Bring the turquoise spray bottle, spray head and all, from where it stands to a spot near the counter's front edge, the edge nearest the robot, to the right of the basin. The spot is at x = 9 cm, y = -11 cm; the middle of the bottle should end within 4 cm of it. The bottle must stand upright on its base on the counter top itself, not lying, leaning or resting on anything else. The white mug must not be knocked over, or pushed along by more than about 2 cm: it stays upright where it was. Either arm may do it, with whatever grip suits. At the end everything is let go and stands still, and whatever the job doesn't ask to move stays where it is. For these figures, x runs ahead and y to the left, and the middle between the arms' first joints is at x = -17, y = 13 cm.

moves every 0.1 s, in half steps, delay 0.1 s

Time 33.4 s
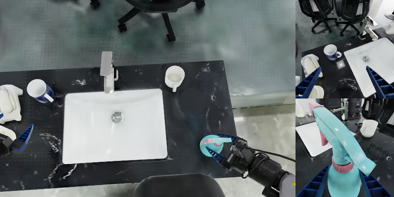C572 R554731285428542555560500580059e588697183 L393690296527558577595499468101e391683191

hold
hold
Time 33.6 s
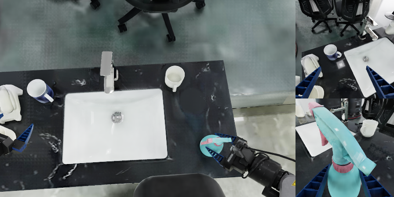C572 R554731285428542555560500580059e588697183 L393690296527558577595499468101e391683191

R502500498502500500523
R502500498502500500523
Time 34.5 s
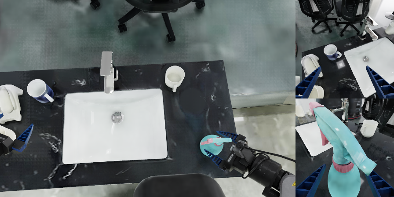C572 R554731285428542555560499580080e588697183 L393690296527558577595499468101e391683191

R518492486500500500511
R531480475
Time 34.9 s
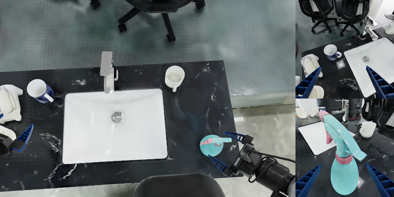C572 R559727281427541555560499580100e590694180 L393690296527558577595499468101e391683191

R555460458
R544466467
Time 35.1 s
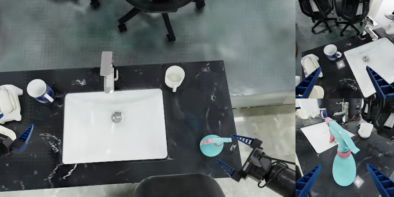C572 R564722277427541555560499580100e593689177 L393690296527558577595499468101e391683191

R535474476
R518488486e515470488
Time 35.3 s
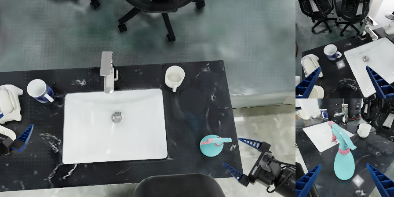C572 R568719274427542555560499580100e594686175 L393690296527558577595499468101e391683191

R507498495e513476491
R498504496
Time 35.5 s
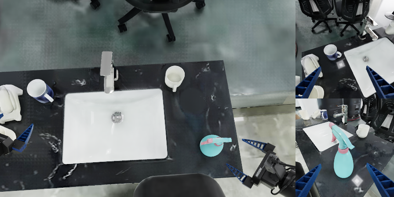C572 R570717273428542555560498580100e595684174 L393690296527558577595499468101e391683191

hold
hold
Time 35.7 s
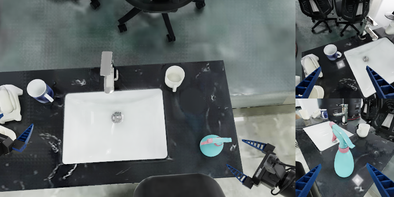C572 R570718273428542555560499580100e596683174 L393690296527558577595499468101e391683191

hold
hold
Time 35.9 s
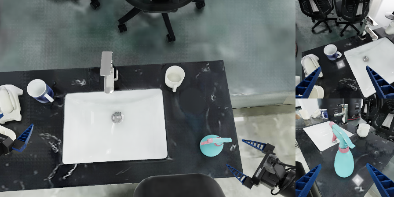C572 R570718273428542555560499580100e596683174 L393690296527558577595499468101e391683191

hold
hold
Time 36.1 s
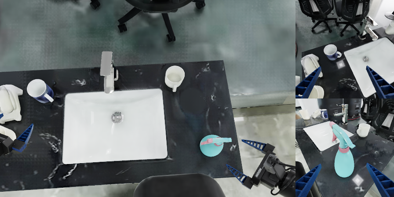C572 R570718273428542555560499580100e596683174 L393690296527558577595499468101e391683191

hold
hold
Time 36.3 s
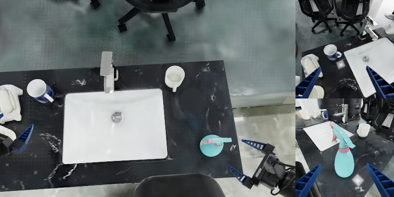C572 R570718273428542555560499580100e596683174 L393690296527558577595499468101e391683191

hold
hold
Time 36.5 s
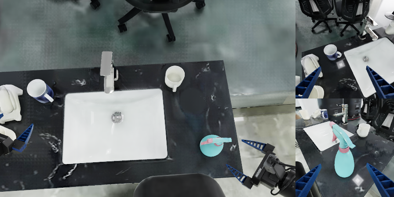C572 R570718273428542555560499580100e596683174 L393690296527558577595499468101e391683191

hold
hold
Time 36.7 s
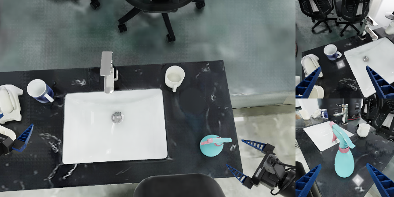C572 R570718273428542555560499580100e596683174 L393690296527558577595499468101e391683191

done
